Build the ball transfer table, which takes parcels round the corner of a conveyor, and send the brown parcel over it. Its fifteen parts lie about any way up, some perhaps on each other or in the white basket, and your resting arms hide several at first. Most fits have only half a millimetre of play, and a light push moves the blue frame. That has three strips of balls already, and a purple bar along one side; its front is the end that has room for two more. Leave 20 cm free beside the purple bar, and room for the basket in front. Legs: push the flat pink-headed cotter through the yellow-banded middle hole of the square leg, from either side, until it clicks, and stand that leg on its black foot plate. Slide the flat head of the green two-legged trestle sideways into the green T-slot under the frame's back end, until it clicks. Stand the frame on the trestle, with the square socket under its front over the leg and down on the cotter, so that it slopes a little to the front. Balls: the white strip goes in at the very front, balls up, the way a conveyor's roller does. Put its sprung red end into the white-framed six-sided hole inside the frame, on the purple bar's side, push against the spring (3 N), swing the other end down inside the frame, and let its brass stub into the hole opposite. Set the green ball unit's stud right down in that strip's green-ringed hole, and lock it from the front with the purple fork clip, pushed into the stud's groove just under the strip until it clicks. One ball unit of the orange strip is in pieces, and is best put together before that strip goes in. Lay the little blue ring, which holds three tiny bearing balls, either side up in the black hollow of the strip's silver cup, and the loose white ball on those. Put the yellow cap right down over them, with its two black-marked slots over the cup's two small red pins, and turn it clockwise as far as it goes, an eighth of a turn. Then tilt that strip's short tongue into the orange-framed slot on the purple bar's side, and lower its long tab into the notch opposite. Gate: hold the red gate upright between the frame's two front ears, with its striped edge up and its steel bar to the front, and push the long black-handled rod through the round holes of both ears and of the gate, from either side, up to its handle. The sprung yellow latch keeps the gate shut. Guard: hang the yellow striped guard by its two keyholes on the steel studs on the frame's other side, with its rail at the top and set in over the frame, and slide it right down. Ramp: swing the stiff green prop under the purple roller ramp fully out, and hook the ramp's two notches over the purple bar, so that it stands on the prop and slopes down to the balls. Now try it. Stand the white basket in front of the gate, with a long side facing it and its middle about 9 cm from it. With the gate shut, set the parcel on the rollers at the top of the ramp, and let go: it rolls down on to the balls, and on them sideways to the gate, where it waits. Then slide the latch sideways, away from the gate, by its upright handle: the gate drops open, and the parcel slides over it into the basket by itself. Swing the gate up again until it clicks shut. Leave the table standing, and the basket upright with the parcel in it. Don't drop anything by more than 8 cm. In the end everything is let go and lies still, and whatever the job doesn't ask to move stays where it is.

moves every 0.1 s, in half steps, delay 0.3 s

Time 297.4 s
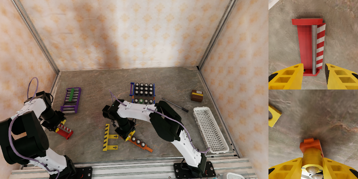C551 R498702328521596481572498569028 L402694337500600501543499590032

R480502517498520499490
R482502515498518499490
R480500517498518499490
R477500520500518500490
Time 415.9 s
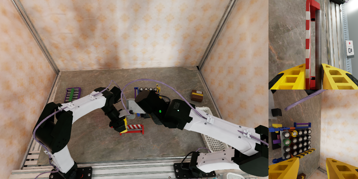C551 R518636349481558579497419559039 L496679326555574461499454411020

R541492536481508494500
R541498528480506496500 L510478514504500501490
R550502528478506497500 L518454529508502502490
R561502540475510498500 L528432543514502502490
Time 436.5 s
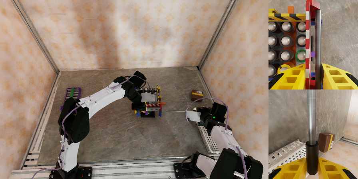C551 R599683359501566575500425566015 L522672357551586503499504400020

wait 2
L498506499
L498510499
L500510500
L498510499
L498510499
L498512499
L498512499
L498512499
L498510499
L497508501
L497506501
L498506499
L498506499
L498504499
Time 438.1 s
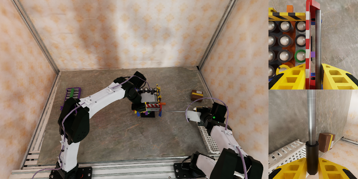C551 R599683359501566575500425566015 L522672357551586503499504400020

hold
L500508500
L502512501
L503512499
L503510499
L503510499
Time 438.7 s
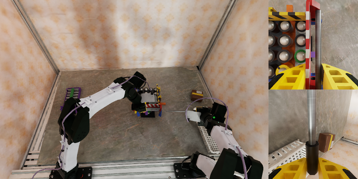C551 R599683359501566575500425566015 L522672357551586503499504400020

L503508499
L501508498
L503506499
L502506501
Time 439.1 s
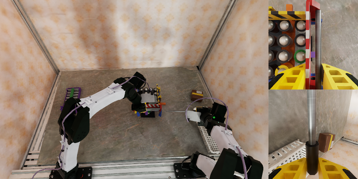C551 R599683359501566575500425566015 L522673357551586503499504400020

L500506500
L500506500
L501506498
L501504498
L500504500
L500504500
L500504500
L500504500
L500504500
L502510501501500503490
L504516499
L504516501
L501514503
L502510501
L502506501
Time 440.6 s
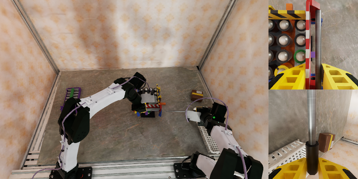C551 R599683359501566575500425566015 L522674357551586503500504400020

L501506503
L502506501
L501504503
L501504503
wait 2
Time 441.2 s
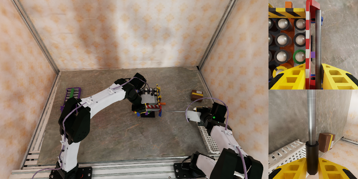C551 R599683359501566575500425566015 L522675357550587503500504400020

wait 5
L499502502
L497508503498502499490
L499508504
L499506502
hold
hold
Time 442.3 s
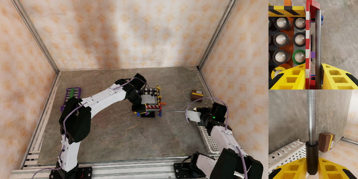C551 R599683359501566575500425566015 L522676357549587503500504400020

L500496500
L500496500
L500496500
L500496500
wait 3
